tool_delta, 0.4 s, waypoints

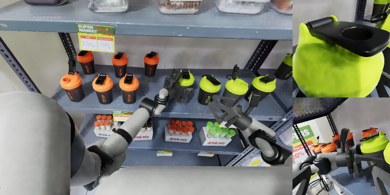R 260 399 371, -74 -22 64, 54 37 76, 89. L 192 468 540, 77 13 62, 63 -3 -78, 89. Base. Camera 532, 1 72 70, 100 -1 0

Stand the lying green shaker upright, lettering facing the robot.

R500500500500500500501 L511498479499502501501 B500500500
